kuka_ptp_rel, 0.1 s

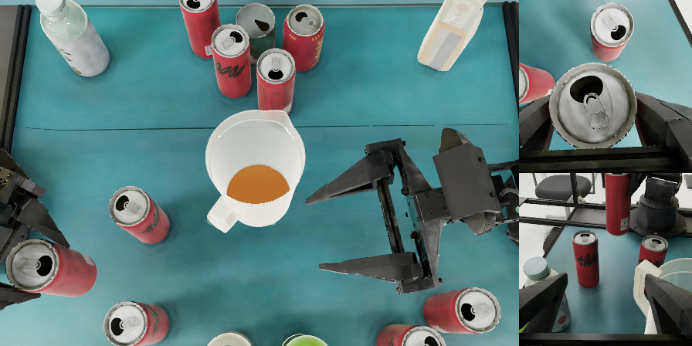R joints 11 -22 48 -1 -15 1, -73 -55 276, -17 96 -21, 99 17 1, 64. L joints -26 -46 46 0 55 0, -106 247 235, -25 -51 -82, -90 43 1, 55. Camera -165 6 807, 28 1 -96, 0 -100 -1

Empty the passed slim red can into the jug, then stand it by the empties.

R: GRIP(64.6)
L: PTP_REL {A1 1.38, A2 3.96, A3 -3.97, A4 -0.15, A5 0.22, A6 0.27}
L: GRIP(43.1)
